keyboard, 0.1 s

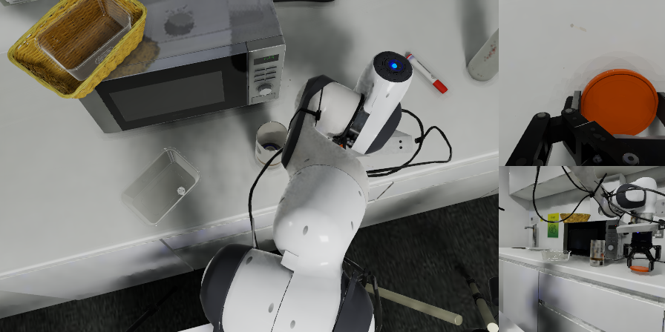R 248 1031 420, 0 100 1, -100 0 -7, 76. Camera 1050, 0 95 32, 100 0 0

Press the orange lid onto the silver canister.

> a2 r19 x15
